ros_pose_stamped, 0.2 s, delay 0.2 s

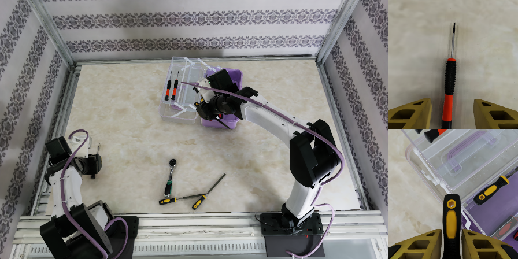R 375 -24 156, 42 44 -79, 68 -73 -5, 16. L 216 384 65, 52 2 -85, 6 -100 2, 34. Camera -170 2 965, 49 1 -87, -1 -100 -2
right_pose: {position: {x: 0.3754, y: -0.0235, z: 0.1563}, orientation: {x: -0.884, y: -0.337, z: -0.293, w: 0.140}}
right_gripper: {position: 0.0163}
left_pose: {position: {x: 0.2161, y: 0.3841, z: 0.0651}, orientation: {x: 0.962, y: 0.032, z: 0.270, w: 0.000}}
left_gripper: {position: 0.0338}

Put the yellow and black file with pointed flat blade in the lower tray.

right_pose: {position: {x: 0.4657, y: -0.0432, z: 0.1695}, orientation: {x: -0.921, y: -0.132, z: -0.363, w: 0.054}}
right_gripper: {position: 0.0000}
left_pose: {position: {x: 0.2126, y: 0.3887, z: 0.0688}, orientation: {x: 0.955, y: 0.003, z: 0.295, w: 0.000}}
left_gripper: {position: 0.0343}
